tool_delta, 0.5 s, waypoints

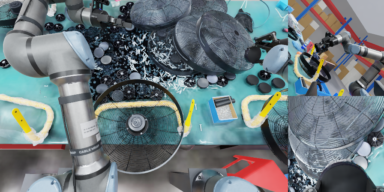R 458 502 427, -31 82 49, 49 58 -65, 65. L -72 459 557, 90 -14 -40, -38 -70 -60, 87. Camera 819, 0 91 42, 100 0 0

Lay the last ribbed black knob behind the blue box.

R608654572434473449460 L500500500500500500501
